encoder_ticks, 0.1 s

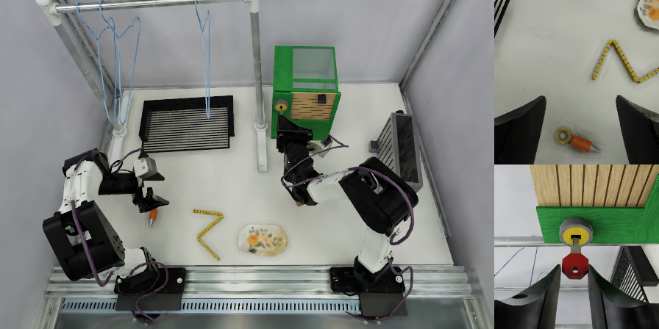R joints 39 103 41 62 43 89, 426 -85 196, 100 -8 -1, -1 0 -100, 27. L joints 25 80 54 -75 60 102, 230 267 147, 26 -83 -49, -95 -31 1, 79. Camera -174 -13 980, 50 4 -87, 0 -100 -4
2489,3216,2511,2753,2539,3061,27,2328,2953,2661,1190,2735,3211,79

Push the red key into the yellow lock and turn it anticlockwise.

2489,3221,2515,2762,2537,3056,0,2328,2953,2661,1190,2735,3211,80
